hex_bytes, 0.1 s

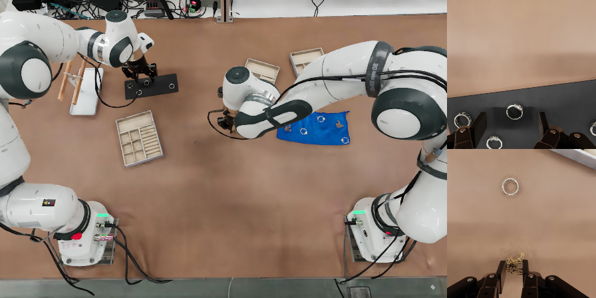R 35 999 462, 0 100 -4, 100 0 3, 25. L -363 1010 714, -1 100 -1, 100 1 3, 68. Camera 1035, -1 93 35, 100 1 0

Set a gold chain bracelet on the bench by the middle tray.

7FF7FF805800800800FFE7FF8028058008008003BA
